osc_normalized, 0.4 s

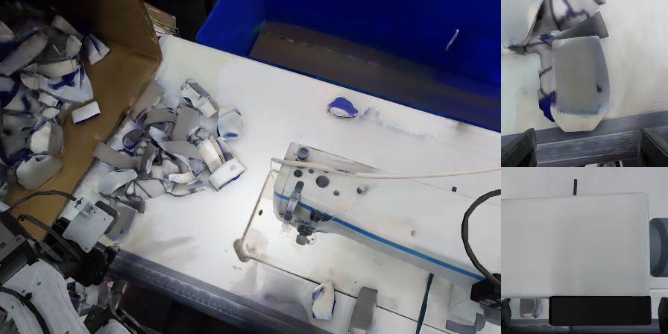R 273 -275 309, 47 0 -89, 1 -100 0, 98. L 141 362 60, 54 4 -84, -16 -98 -15, 69. Camera 46 27 812, 40 15 -90, 36 -93 0

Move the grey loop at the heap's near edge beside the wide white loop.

[0.000, 0.000, 0.000, 0.000, 0.000, 0.000, -1.00, 0.086, -0.015, -0.132, -0.003, -0.028, 0.015, -0.38]
